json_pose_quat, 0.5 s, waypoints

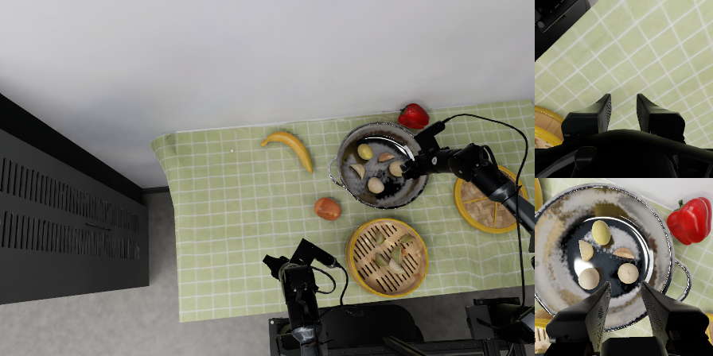R 440 -81 114, 27 14 -95, 44 -90 0, 44. L 175 299 131, 9 1 -100, 60 80 6, 29. Camera 179 356 1058, 26 -3 -97, -9 -100 0
{"right": {"position": [0.440, -0.081, 0.114], "rotation": [0.037, -0.962, -0.223, -0.151], "gripper": 0.044}, "left": {"position": [0.175, 0.299, 0.131], "rotation": [0.039, 0.314, 0.948, 0.017], "gripper": 0.029}}

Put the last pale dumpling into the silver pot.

{"right": {"position": [0.438, -0.080, 0.116], "rotation": [0.037, -0.962, -0.223, -0.152], "gripper": 0.042}, "left": {"rotation": [0.040, 0.315, 0.948, 0.018], "gripper": 0.030}}
